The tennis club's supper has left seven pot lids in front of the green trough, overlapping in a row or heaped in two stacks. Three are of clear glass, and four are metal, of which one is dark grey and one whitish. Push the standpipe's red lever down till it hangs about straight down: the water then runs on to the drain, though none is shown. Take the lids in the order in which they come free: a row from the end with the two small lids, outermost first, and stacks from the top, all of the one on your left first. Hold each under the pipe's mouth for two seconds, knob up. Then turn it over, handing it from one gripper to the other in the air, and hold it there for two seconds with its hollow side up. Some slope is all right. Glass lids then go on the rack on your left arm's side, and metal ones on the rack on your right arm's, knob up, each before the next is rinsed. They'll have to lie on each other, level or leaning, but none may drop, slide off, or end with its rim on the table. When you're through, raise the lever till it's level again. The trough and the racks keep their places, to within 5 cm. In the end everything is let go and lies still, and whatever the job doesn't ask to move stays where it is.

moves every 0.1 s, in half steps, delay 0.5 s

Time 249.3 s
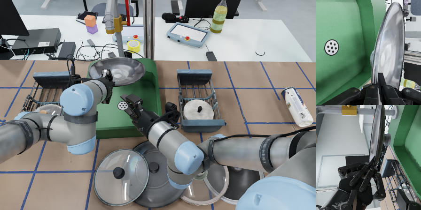C552 R476643360436519575512598485059 L459653391508561579506421561004

hold
hold
hold
hold
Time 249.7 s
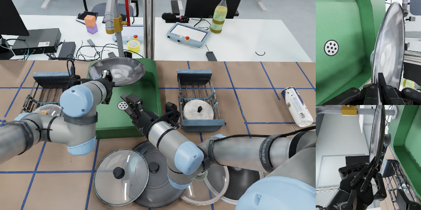C552 R475643360436519575512598485059 L459654391508561579506421561004

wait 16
L500496498492496500496
L500492496484492502496
L500482492470484502496
L500474488458478502496
L500466484446472502496
L500460480440468500496
L500456476434464497496
L500452472430464495496
L500450470428462493496
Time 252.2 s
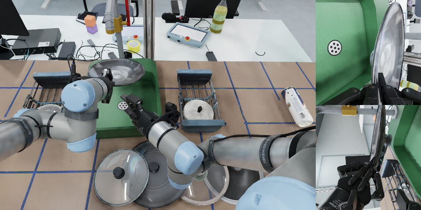C552 R475643360436519575512598485059 L459653391506566575504425566004

L502450470424460489496
L502446468422458485496
L504444468418456481496
L504440466414454475496
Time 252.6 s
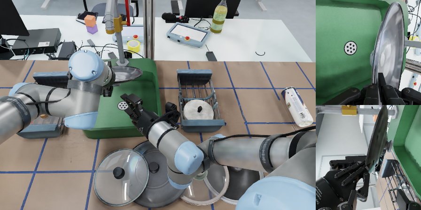C552 R475643360436519575512598485059 L459649389498582558495442582004

L504436464412450469496
L506432464410448463496
L506428464408446457496
L508430466414448453496
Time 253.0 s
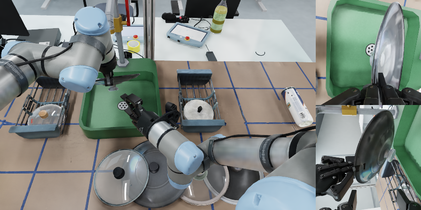C552 R475643360436519575512598485059 L460643386494596529479470593004

L508432470420450451496
R506502496 L508444476436460457496
R510504494502500502500 L506454482448468466496
R510502494 L504468488466478476496
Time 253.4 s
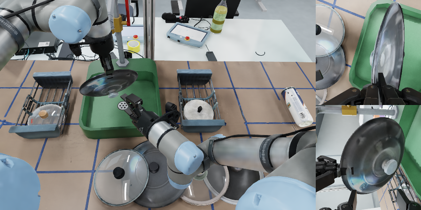C552 R475643360436519575512598485059 L460636382504600493459508591004

R510500496 L502482494478486486496
R506502498 L500490496488492492496
R504502500 L500496498494496496496
hold
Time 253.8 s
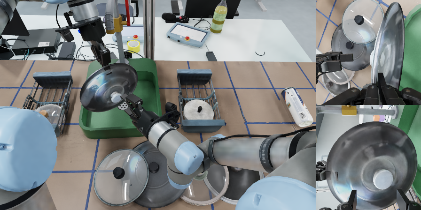C552 R476643360436519575512598485059 L461628378527590464448545573004

hold
hold
hold
hold
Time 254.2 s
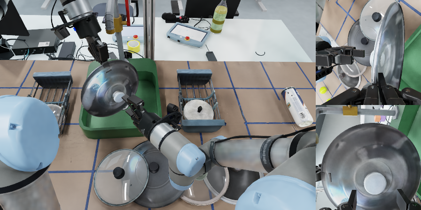C552 R477643359436518575511598486059 L462625377536583457447556563004

hold
hold
R490502510502500502500
R480504522504500502500
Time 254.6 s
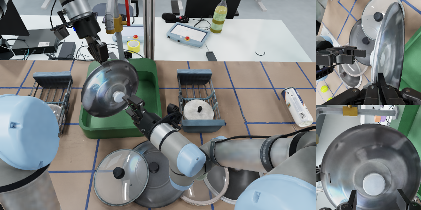C552 R477644359436518575511598486059 L462625377537582457447557562004

R464504540506500504500
R450506556508500506500
R446508560506500504500
R446508560504500504500
R462506544504500502460
R476502526502500502460
R486500514502500500460
R494498506
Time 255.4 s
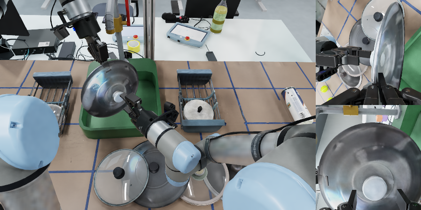C552 R473644363436516575510599488059 L462625377537582457447557562004

R496498502500500500460
R498500500500500500467
R498500500500500500467
R498500500500498500467 L500500500500500500540
